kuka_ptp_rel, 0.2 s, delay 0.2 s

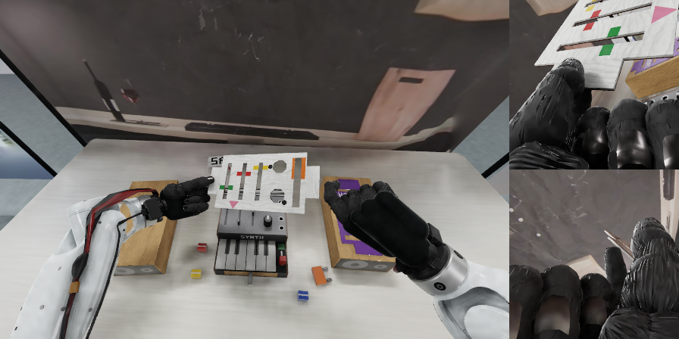R joints -115 -25 78 -122 -101 23 -32, 397 -169 296, 78 33 -53, -28 -57 -77, 22, tips -4 -125 183, -9 -164 182, -4 -125 121, 9 -128 111, 20 -126 100. L joints 86 -78 -91 -93 -43 53 -25, 480 86 241, 51 -64 58, 24 -54 -81, 0, tips 12 134 178, 3 155 178, 1 124 124, 13 124 111, 23 124 101. Camera 162 -14 613, 67 1 -74, 1 -100 -1

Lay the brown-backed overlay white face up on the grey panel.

R: PTP_REL {A1 4.81, A2 -0.85, A3 -1.92, A4 -1.43, A5 7.38, A6 -8.80, A7 9.03}
R: GRIP(26.0)
L: PTP_REL {A1 -0.54, A2 5.28, A3 5.07, A4 -2.21, A5 -14.93, A6 0.58, A7 20.17}
L: GRIP(0.0)
